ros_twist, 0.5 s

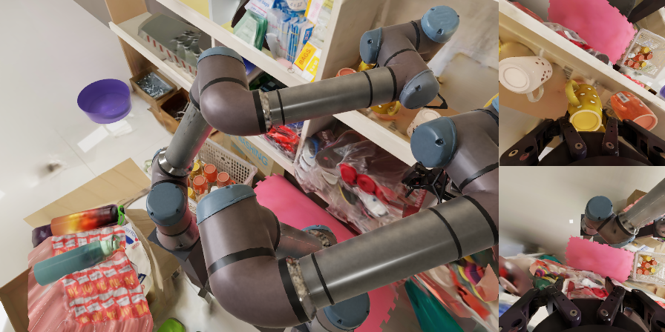R 253 -344 1077, 0 0 -100, -1 100 0, 88. L 620 -162 1070, 38 11 -92, -23 97 2, 63. Camera -248 -144 1723, 49 28 -82, 49 -87 0

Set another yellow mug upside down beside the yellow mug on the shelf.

right_twist: {linear: {x: 0.000, y: 0.000, z: 0.000}, angular: {x: 0.00, y: 0.00, z: 0.00}}
right_gripper: {position: 0.088}
left_twist: {linear: {x: 0.004, y: -0.001, z: 0.000}, angular: {x: 0.01, y: 0.00, z: -0.02}}
left_gripper: {position: 0.023}
